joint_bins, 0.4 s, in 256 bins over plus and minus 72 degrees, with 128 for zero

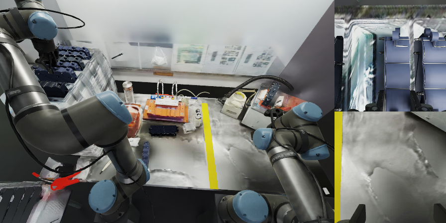R joints -90 -58 -130 -71 91 -1, 311 -440 234, 21 0 -98, 0 -100 0, 88. L joints -47 -97 -63 -101 100 -46, 473 623 482, 0 25 -97, 100 -1 0, 34. Camera -125 52 947, 63 1 -77, 6 -100 3

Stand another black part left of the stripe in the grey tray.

128 128 128 128 128 128 255 128 128 128 128 128 128 15
